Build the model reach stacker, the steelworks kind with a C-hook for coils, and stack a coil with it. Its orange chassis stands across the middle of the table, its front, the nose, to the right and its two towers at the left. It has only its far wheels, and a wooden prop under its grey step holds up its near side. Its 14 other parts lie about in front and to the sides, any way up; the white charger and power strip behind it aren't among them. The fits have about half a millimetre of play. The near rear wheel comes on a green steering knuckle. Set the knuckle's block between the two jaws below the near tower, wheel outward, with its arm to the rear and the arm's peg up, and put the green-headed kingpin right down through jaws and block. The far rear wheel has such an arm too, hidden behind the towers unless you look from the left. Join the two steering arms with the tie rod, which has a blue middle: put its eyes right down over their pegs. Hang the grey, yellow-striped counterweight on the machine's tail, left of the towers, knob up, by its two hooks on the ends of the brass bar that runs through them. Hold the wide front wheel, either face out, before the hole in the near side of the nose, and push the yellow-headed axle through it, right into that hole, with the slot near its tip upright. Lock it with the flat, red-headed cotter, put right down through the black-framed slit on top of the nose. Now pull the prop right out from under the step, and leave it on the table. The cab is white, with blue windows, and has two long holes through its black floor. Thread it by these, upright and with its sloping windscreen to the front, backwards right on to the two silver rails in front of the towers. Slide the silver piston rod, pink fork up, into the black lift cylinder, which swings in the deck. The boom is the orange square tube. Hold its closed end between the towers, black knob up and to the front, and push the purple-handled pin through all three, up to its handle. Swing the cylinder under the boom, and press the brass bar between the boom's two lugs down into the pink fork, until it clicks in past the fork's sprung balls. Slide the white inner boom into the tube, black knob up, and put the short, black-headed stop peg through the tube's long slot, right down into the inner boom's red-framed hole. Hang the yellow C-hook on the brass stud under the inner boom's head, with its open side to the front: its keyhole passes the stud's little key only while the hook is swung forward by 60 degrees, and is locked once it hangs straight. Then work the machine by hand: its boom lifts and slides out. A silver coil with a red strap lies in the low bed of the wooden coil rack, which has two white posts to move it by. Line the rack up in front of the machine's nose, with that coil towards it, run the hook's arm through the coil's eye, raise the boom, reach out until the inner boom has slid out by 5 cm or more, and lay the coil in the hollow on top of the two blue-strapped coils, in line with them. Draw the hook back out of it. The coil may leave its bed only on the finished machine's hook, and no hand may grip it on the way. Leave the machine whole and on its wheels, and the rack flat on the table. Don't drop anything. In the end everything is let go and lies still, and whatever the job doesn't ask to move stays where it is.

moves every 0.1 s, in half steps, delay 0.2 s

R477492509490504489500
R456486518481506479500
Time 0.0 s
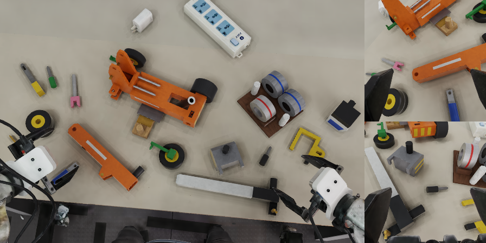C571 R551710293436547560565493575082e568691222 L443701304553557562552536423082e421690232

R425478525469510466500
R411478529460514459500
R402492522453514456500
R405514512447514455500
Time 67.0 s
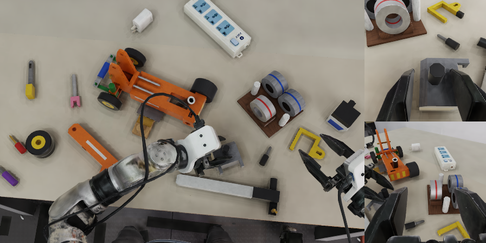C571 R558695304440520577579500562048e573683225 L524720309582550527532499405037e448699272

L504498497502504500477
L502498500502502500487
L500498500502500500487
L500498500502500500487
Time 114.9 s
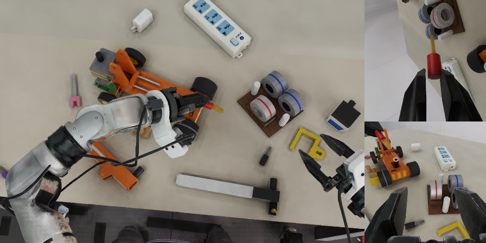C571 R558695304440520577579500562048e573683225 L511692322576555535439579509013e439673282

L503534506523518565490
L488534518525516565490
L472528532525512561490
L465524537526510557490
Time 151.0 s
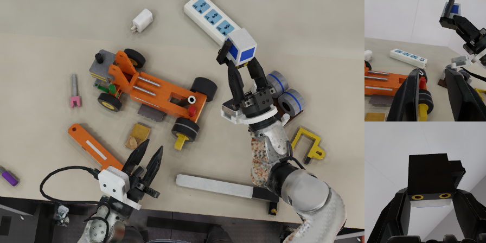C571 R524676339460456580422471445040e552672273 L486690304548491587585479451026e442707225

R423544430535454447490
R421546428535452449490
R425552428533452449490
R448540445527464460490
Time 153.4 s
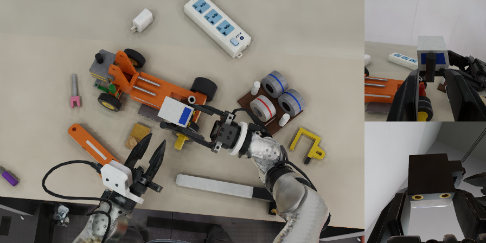C571 R499691317408475531462531413040e547680273 L488688307548489587585479451026e440708230

L508502517
L508500517
L508502515
L506502515e497500521
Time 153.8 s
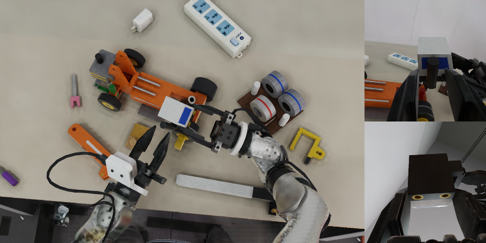C571 R500691317408475532462531413040e547680273 L489688310548490587585479451026e441709235

L508502515e497500523
L508502513
L503500510
L501498504
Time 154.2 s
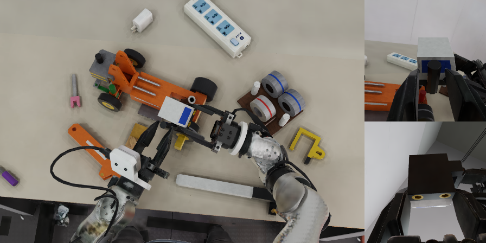C571 R500691317408475532462532413040e547680273 L491689312548491587585479451026e441710238

L500498502502500500474
L500498502502500500474
L500498502502500500488
L500498502500500500489
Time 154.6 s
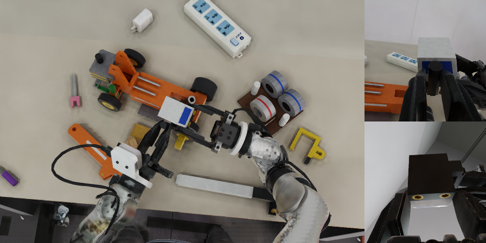C571 R500691317408475532462532413040e547680273 L491689313548491587585478451013e442710239

L500498500500500500489
hold
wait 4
R500502500500500500514
R500502500500500500512
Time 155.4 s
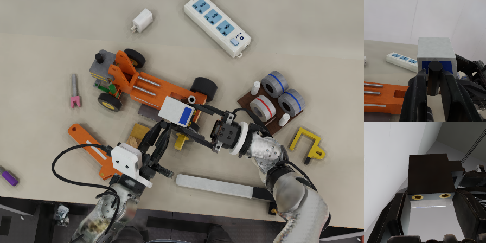C571 R500691317409475532461532413040e547680273 L491689313548491587585478451013e442710239

R500502500500500500508
L498496500
L498496500
L500496500
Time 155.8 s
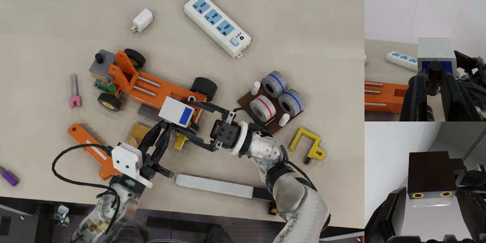C571 R500691317408475531462532413050e548680273 L491689313548492587585479451013e442710239

R516506496
R531510490
R557510490497504507500
R576508491494508515500
R584494510486516532500
R583480529482524545500
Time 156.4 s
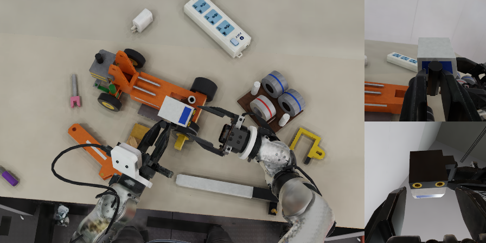C571 R506693315409474532461530413050e550682270 L491689313548492587585479452013e442710240

R581472541478528556500 L488504516492494499490
R581470545474530558500 L476506532482488501490
R583470545474530560500 L467524555471484508490
R581472543473528563500 L465540570464482517490
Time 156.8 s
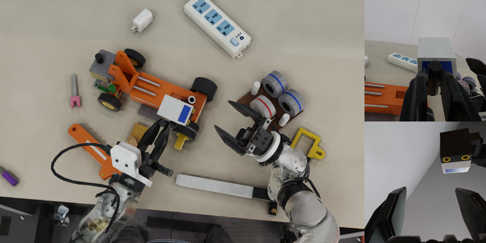C571 R520691319424457548444508418050e554686266 L490689315546493588586478454013e442710241

R581476543473528563500 L478560574468488531490
R579476543473528563500 L490578570474496542490
R577480542473528563500 L502578554484502543490
R572482540472526561500e518494487 L508570541490506540490
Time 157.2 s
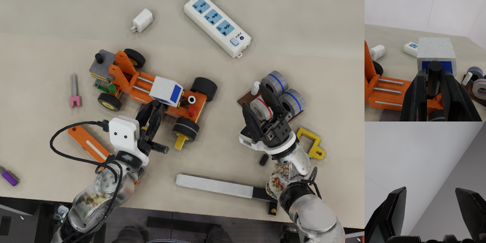C571 R534686327453444568433473431050e556686264 L487693326539511591591481463013e443708252

R568484537472526561500e518492487 L504558530494504529490
R559484534472522561500 L497546523497502523490
R549484529473520563500 L492532515500500512490
R544488528471520563500 L492516511503500506490
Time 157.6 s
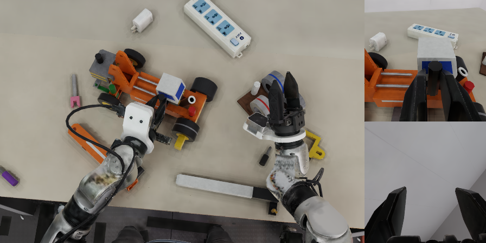C571 R548684335487446583438439451050e559684262 L489704332539525589592497460013e442706258

R532488524471518565500 L491504509
R527490520471516565500 L491502507
R516494516471514565500 L491500505
R510496513473514563500 L491500505
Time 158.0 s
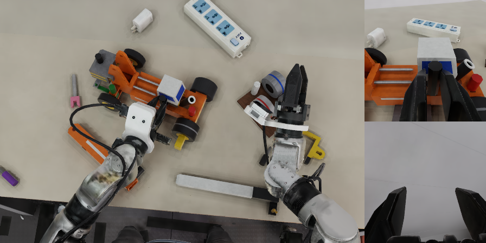C571 R556684339516464592460412473050e561681263 L489708333540526588591500459013e442706258

R497500508473510563500 L491500505
R493502505473510564500 L491500505
R480504501473506566500 L493500505
R473506498473504566500 L495498505
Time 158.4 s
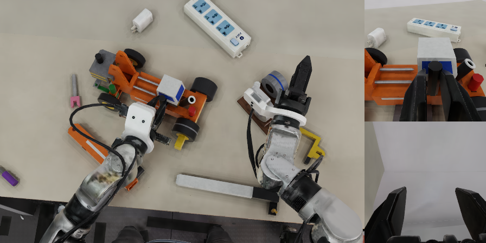C571 R558685341534492594494400493050e561678264 L489708333540526588591500459013e442706258

R463506495473502566500 L496498503
R454510492475500566500
R446512488475498566500
R441512484477498566500
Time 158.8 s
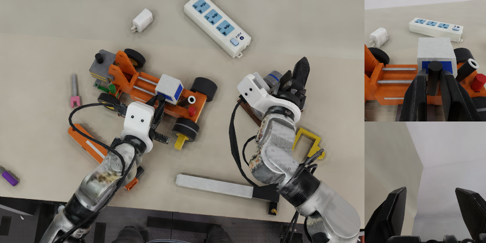C571 R554689341535523591533406511050e559677266 L488708334539526588592501460013e442706258

R433514481477496566495
R428514480479496566495
R424518477477494566500
R428522474477496566500
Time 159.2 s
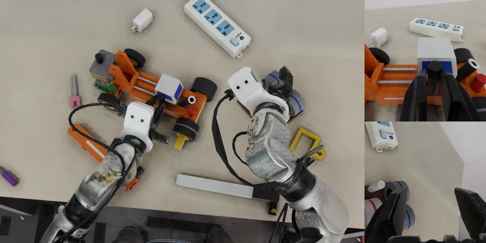C571 R543694338520550584566430526048e555678269 L488708334539526588592501460013e442706258

R428522474477496566500
R424522475477494568500
R428520476479496566500
R428520476479496566500
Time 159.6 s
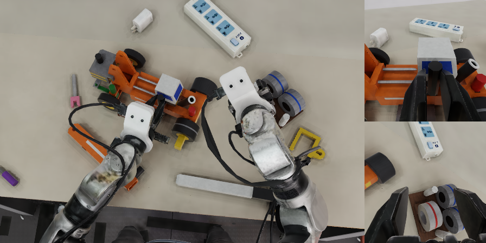C571 R529699333494566575587466536046e549683270 L488708334539526588592501460013e442706258

R424520475479494566495
R426518476479494564495
R441512480485494551500
R454506486491494538500e494516489
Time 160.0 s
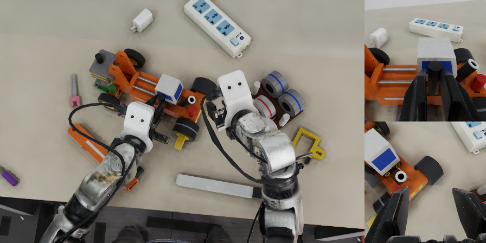C571 R516705329466569564592509539043e543690270 L488708334539526588592501460013e442706258

R477496495499498520500e507506493
R483492496501496510500
R488492498
R494494499
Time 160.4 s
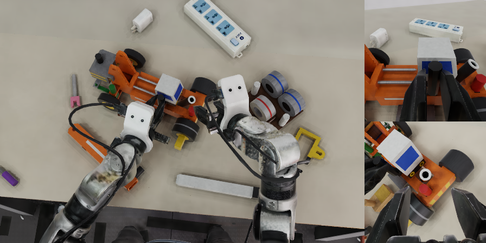C571 R510707327452565559587531538042e541693268 L488708334539526588592501460013e442706258

R494492499
R494492499
R494492499
R496496499
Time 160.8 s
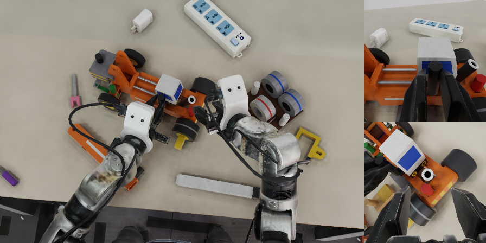C571 R509707326451564559587531539042e541693268 L488708334539526588592501460013e442706258

hold
hold
hold
hold
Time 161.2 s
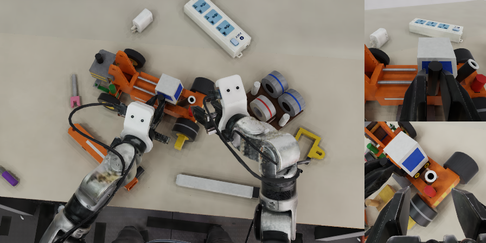C571 R508706326450564559587530540042e541693268 L488708334539526588592501460013e442706258

R492518511
R485530522
R484536527
R487532524
R487524520
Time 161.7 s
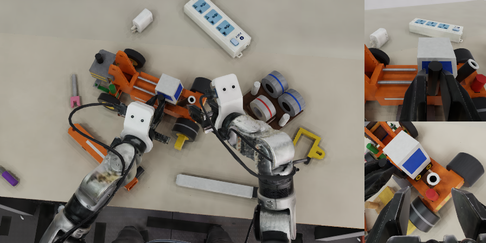C571 R506709328450563559586531540042e541693268 L488708334539526588592501460013e442706258

R488518518
R490512516
R494508513
R494506513
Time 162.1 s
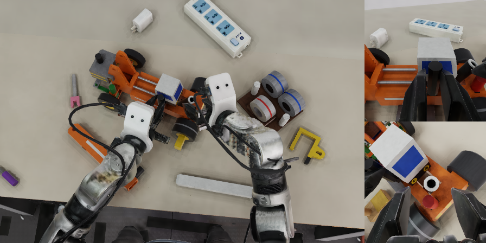C571 R504714331450564558586531540042e540693268 L488708334539526588592501460013e442706258

R492506515
R492506515
R496504513
R497500507
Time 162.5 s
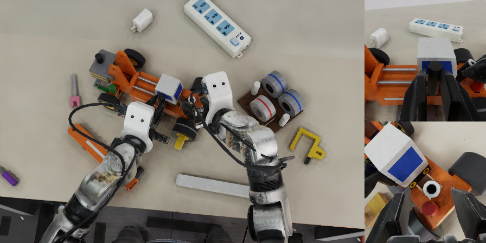C571 R503716332450564558586531540042e539693269 L488708334539526588592501460013e442706258

R497496505
R499494504502502500463
R499494504502502500463
R501494504502502500478
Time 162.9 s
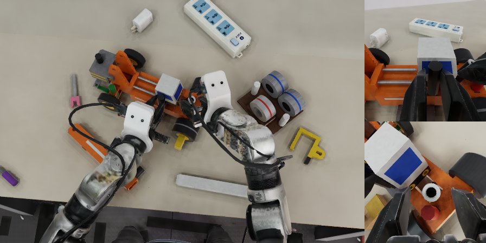C571 R502717333450564558586531540034e538692269 L488708334539526588592501460013e442706258

R501494504502500500489
R501494504502500500489
R501496504502500500489
R501494504
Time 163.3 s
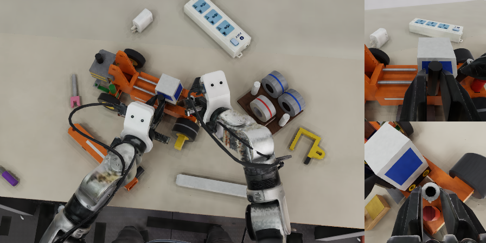C571 R502717333450564558587531539017e538692269 L488708334539526588592501460013e442706258

R500496502
R500496502
R500496502
R500496502
R500496502
R500496502
R500496502
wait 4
L498504500
L496508503
L494512503
L494514503500498500490
L496512501
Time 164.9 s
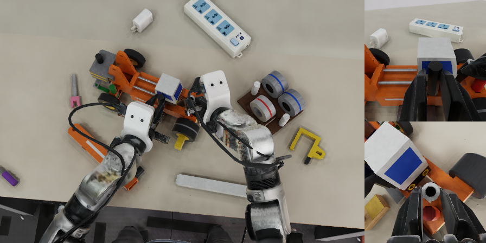C571 R502717333451564558587531539017e538692269 L488708334539526589592501460013e442706258

L500508498
L496508501
L492508501
L488506504
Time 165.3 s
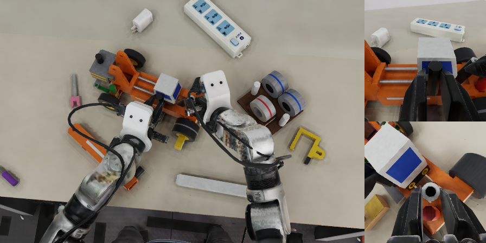C571 R502717333451564559587530539017e538692269 L487709334538525589592501460013e442706258

L484504504
L488504504
L492502503
L494500503
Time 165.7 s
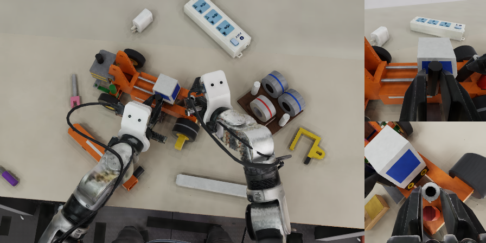C571 R502717333451564559587530539017e538692269 L486709335539526588591501459013e441706258

L496502501
hold
hold
hold
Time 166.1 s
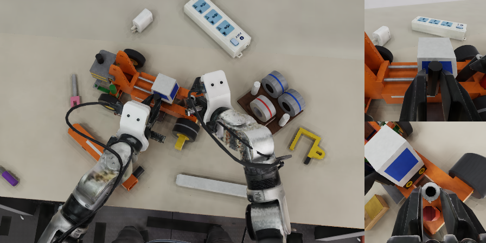C571 R502717333451564559587530539017e538692269 L486710335539526588591501460013e441706258

hold
hold
hold
hold
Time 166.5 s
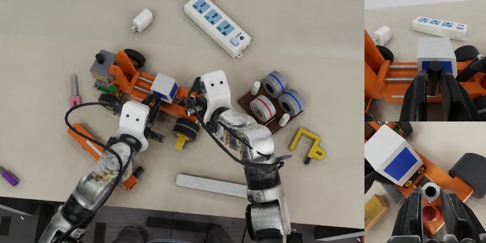C571 R502717333451564559587530539017e538692269 L485710335538526589592501460013e441706258

L491500505500498500490
L481500509500496502490
L483500508
L485500506
L485500506
L485500506
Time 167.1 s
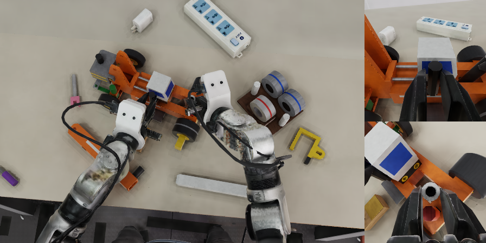C571 R503717333451564559587530539017e538692269 L483710336537526589592502461013e440705258

L485502506
L485500506
L483500508
L489502506
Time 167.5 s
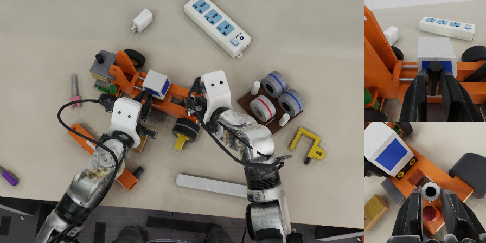C571 R503717333451564559587530539017e538692269 L481710337537526589592502461013e439705258

L492502503
hold
hold
hold
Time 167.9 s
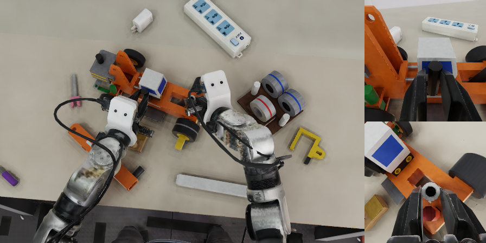C571 R503717333451564559587530539017e538692269 L479710338537525589592502462013e439704258

L498500500500498500514
L498500500500498500506
hold
L502504498
L502504498
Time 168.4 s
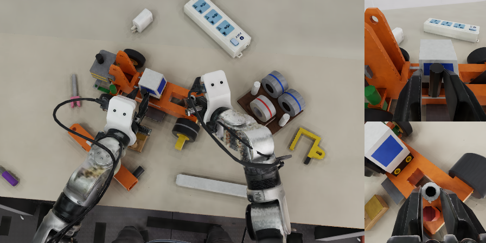C571 R503717333451564559587530539017e538692269 L479709338536525590593502463020e439704258

L502504498
hold
L498508500
L494514503498502498500
L489512506
L485506508
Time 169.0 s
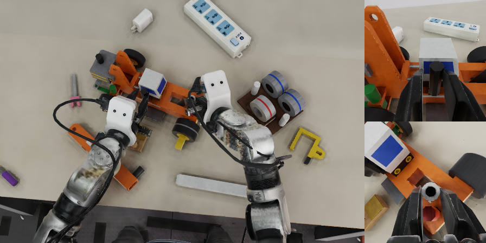C571 R503717333451564559587530539017e538692269 L478710338536525590593502463019e438704257

L481502509
L479502509
L477500509
L477500509
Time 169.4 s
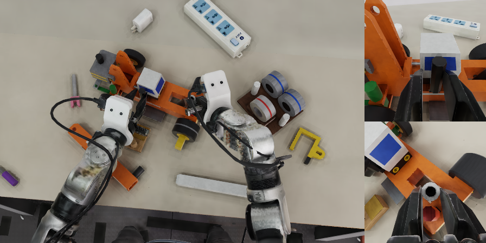C571 R503717333451564559587530539017e538692269 L477711339537526589592500461019e438704257

L481500509
L487500506
L490500503
L492498503
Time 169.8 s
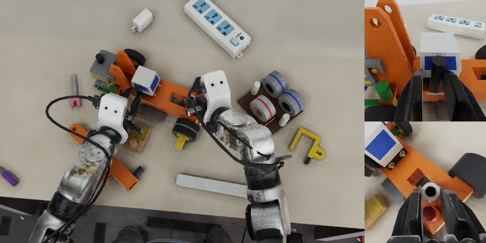C571 R503717333451564559587530539017e538692269 L474712340537526589592501462019e437704257

L492498503
L492498503
L494498503
L496498503
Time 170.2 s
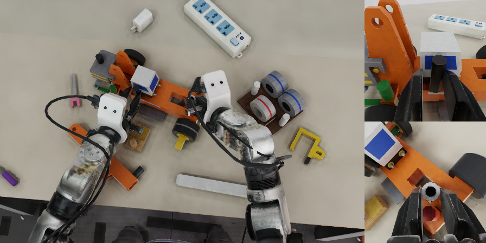C571 R503717333451564559587530539017e538692269 L474712340537526589592501461019e437704257

L496498503
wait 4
R500500500500500500514 L498500500500500500506
R500500500500500500512 L498500500500500500506
R502506498498500498508
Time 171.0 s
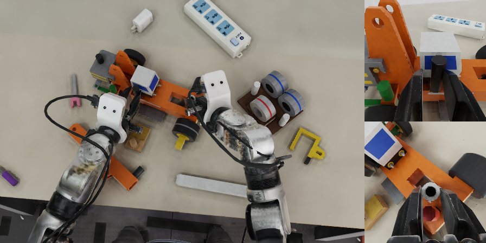C571 R502717334451564559587530539018e538692269 L474712340537526589592500461020e437703257

R506534485487500494500
R506532487489502495500
R505522489493502497500
R508506487 L499496490
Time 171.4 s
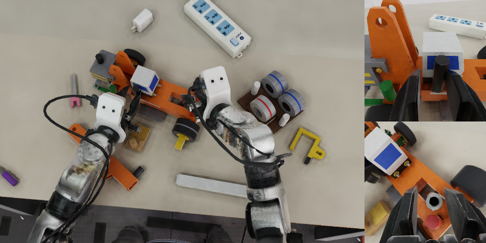C571 R502714335450562561586530540027e538692270 L473712340537526589592501462024e437703257

R510490484 L495494480
R516478482 L490492473498498500500
R521472479502498500500 L486492470
R540458466508496501500 L472490462492488501500
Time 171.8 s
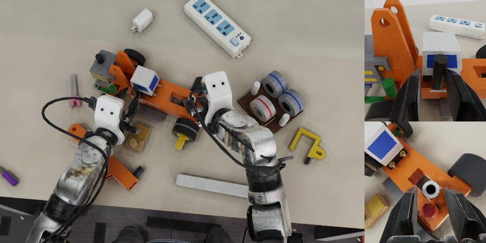C571 R504715332451564560587530539027e539693268 L473711338537525589592501462024e436703256

R556446456514494500500 L467488452486482500500
R579442446529488502500 L451500456476470499500
R591448441539482503500 L436518465470460500500
R598450439545482504500 L424536477460456502500
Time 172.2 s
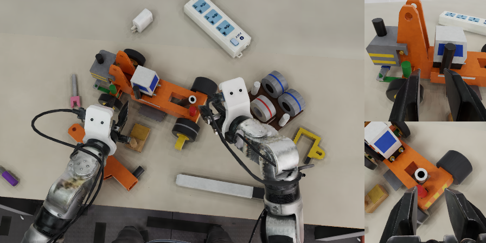C571 R513709327451561562587526542027e547694264 L466709332527530591596500472024e433703251

R597440446549482505500 L419544483456456502500
R600442447547484505509 L411550497450462503513
R608446452547490503509 L406554507445468500512
R617448455545494504513 L425548511453480497515
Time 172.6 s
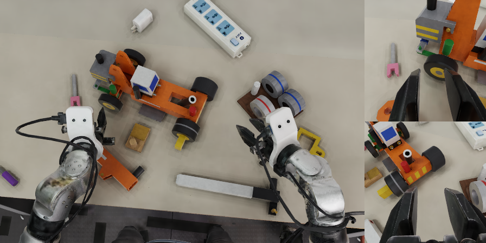C571 R531704315444546569581517555029e563695246 L451713330501549587600499500027e432702252

R627450458545498504509 L445540508463488495509
R608462466535500501508 L476530499477496497505
R587470473526502498500 L493520497488500498500
R550482485514502496500 L505512495
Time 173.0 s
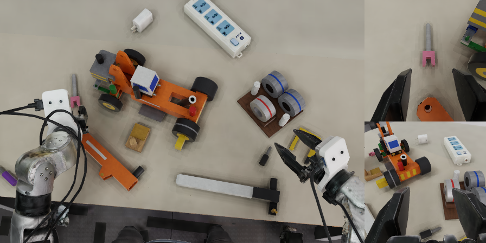C571 R550697307438527574578507562044e567693231 L438718332489568573599501514043e432699259

R531492492506504497500 L506506497
R518498495 L508504499
R514500498 L508506499
R514500498 L506504499
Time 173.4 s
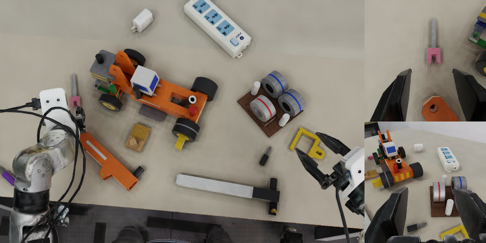C571 R557694305438520576577501563047e568693229 L437720332489570570599501515043e432698260

R514500496 L504504499
R510500497 L502502500
R506500499
hold
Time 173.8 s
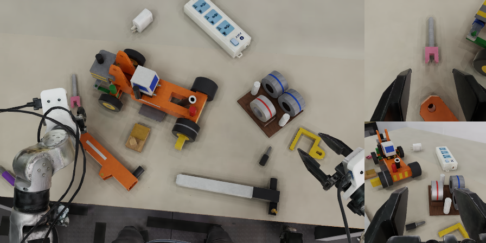C571 R558694304439521576578501562047e568693229 L438720332490571570599500514043e432698260

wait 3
L498518514
L495532525
L490534528
L492532525
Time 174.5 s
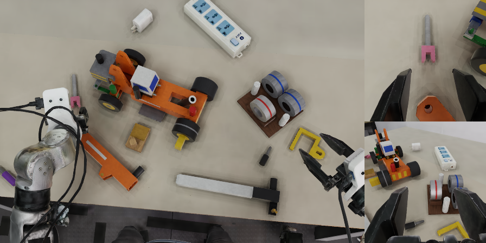C571 R558694304439521577579501562047e568693228 L439722333492571570599499512043e432698260

L493526523
L495522519
L496518515
L498514512502500502500
